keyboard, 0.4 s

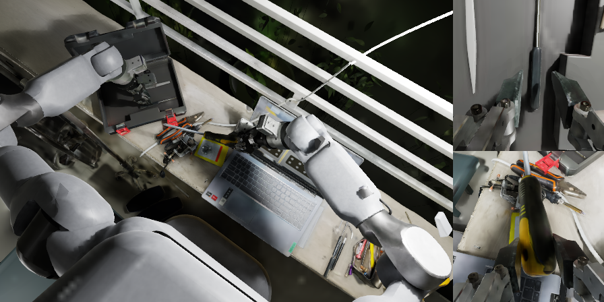R 8 968 313, -64 74 19, 28 0 96, 33. L -286 1071 504, 20 98 6, 30 -1 -95, 29. Camera 1122, 0 96 27, 100 0 0

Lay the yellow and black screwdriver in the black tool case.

R> x17 L> d50 r69 s29 i1 e6 l5 z19
